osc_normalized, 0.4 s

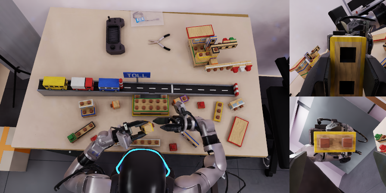R 235 -51 174, -13 95 30, 45 32 -83, 81. L 217 -4 197, 32 -94 12, -77 -33 -55, 31. Camera 49 -6 985, 34 2 -94, 6 -100 0

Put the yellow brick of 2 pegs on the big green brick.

[-0.025, 0.064, 0.018, 0.069, 0.026, 0.081, -0.99, 0.000, 0.000, 0.000, 0.002, -0.006, 0.000, 1.00]
